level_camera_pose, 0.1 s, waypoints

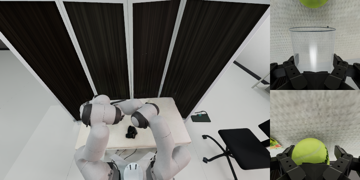R -293 1078 617, -73 68 9, -12 0 -99, 85. L -465 1007 624, -42 91 4, -9 0 -100, 71. Camera 1097, 1 71 71, 100 -1 0
R427770404427568509488500401085 L384752406458591504491500400071

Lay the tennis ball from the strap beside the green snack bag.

R429767405439579507489500401085 L387748401472596501494500400032
